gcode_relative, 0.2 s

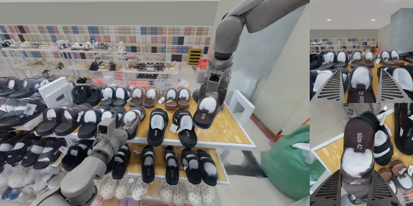R 429 -251 184, 26 -15 -95, 52 86 1, 87. L 378 166 120, 98 -15 -12, -15 -99 -1, 105. Base. Camera -100 26 515, 84 0 -55, 0 -100 0

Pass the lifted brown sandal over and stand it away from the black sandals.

T1 G91 G1 X2.9 Y-8.1 Z-2.8 A-0.3 B0.0 C1.7 S47.6
T2 G91 G1 X2.3 Y1.1 Z-4.1 A0.0 B0.2 C0.1 S105.5
